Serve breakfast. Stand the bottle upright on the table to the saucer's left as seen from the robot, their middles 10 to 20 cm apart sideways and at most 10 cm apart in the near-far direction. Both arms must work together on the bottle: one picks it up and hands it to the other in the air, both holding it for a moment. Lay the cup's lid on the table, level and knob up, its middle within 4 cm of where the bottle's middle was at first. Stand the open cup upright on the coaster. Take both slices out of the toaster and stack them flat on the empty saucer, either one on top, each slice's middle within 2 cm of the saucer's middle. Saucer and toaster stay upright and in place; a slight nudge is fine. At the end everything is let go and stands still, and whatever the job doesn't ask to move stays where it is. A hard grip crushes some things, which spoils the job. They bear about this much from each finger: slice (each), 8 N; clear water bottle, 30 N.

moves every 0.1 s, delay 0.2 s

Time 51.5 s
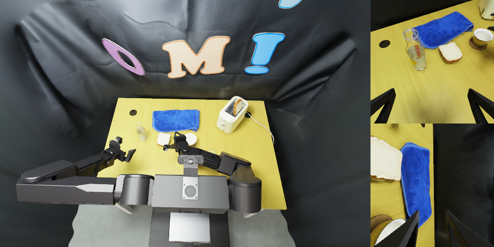C558 R484774401472538588511410542036e575763346 L414764376542557570586501448099e362677304

R547488532499526514500
R546492530498526513500
R546494529497526513500
R542490528498526515500
R542490529498526515500e482509492
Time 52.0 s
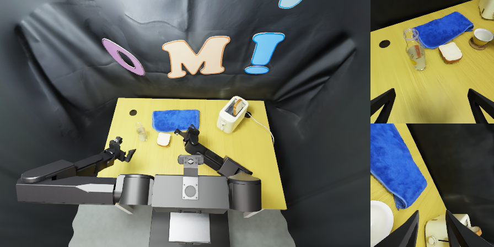C558 R508769414506537593550418529036e575769338 L414764376542557570586501448099e362677304

R543492528497526515500e479509494
R545494527497527516500
R545492528498526514500
R546489530498526513500
R545482533499526514500e474492519
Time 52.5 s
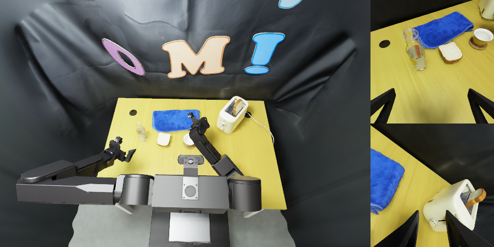C558 R529768425535548580578438504036e566771337 L414764376542557570586501448099e362677304

R544479535500527514500e472489523
R542485531499527516500
R544486531499526514500
R547485531499527514500
R544485531498526514500
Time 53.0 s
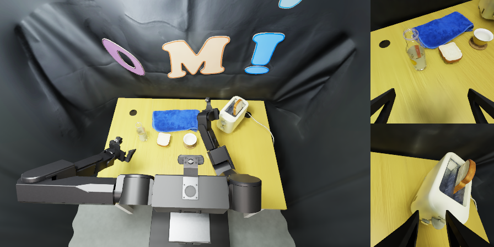C558 R551763438554561558584458466036e556766346 L414764376542557570586501448099e362677304

R544491528498522512500
R547497523498519511500e499472527
R541506512498511506500e504487512
R530511504499504503500
R516503502
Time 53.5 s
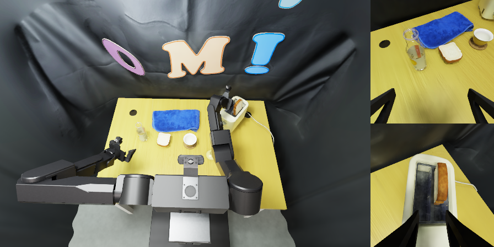C558 R572762448558573536574473438036e555755359 L414764376542557570586501448099e362677304

R511500500
R510500499
R509499499
R509499499
R508499500
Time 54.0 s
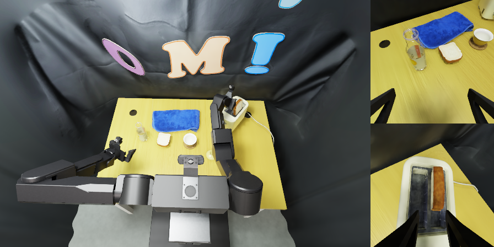C558 R573762449557573537574473439036e556754360 L414764376542557570586501448099e362677304

R504499500
hold
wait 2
R505505503501500502500
R511511505503501504500
R517517506502502503500
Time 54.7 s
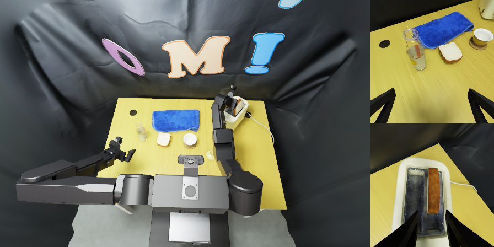C558 R575763449556573538574475438036e557755359 L414764376542557570586501448099e362677304

R517520508
R513518507
R509514506
R506502505500500500495
R503495504500500500495
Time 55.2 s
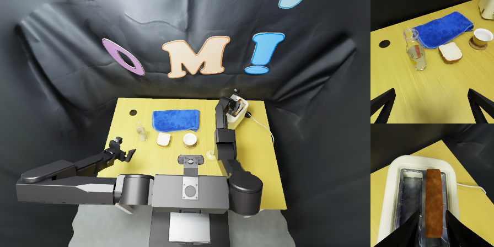C558 R582774452555575538575477437036e558755359 L414764376542557570586501448099e362677304

R501492504501500500495
R500492505501500500495
R500492504501500500495
R500492504501500500495
R501494503501500499495
